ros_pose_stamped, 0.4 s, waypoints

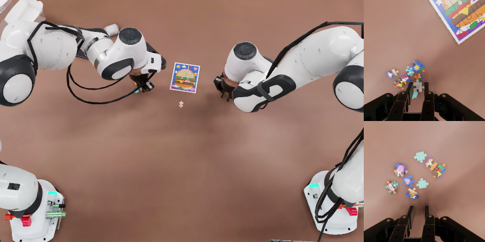R 382 -180 14, 3 3 -100, -61 -79 -4, 24. L 429 154 27, -1 0 -100, -74 -67 1, 20. Camera -187 17 1302, 34 -1 -94, -3 -100 0
right_pose: {position: {x: 0.3822, y: -0.1804, z: 0.0139}, orientation: {x: -0.947, y: 0.320, z: -0.010, w: 0.018}}
right_gripper: {position: 0.0237}
left_pose: {position: {x: 0.4290, y: 0.1541, z: 0.0271}, orientation: {x: 0.914, y: -0.405, z: -0.004, w: 0.003}}
left_gripper: {position: 0.0199}

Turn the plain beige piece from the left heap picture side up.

right_pose: {position: {x: 0.4041, y: -0.1755, z: 0.0336}, orientation: {x: -0.972, y: 0.233, z: -0.005, w: 0.023}}
right_gripper: {position: 0.0239}
left_pose: {position: {x: 0.3911, y: 0.1448, z: 0.0187}, orientation: {x: 0.883, y: -0.469, z: 0.001, w: 0.000}}
